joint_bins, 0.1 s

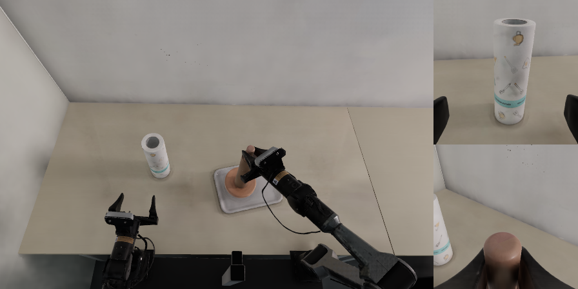R joints 40 64 -44 2 0 -1, 301 -77 330, 77 56 -29, 59 -81 0, 25. L joints -5 -1 -1 3 18 -3, 180 286 214, 98 -6 -20, -7 -100 -1, 100. Camera -90 41 1084, 48 -2 -87, 0 -100 2

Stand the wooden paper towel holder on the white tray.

128 128 129 129 126 127 0 128 128 128 128 128 128 255
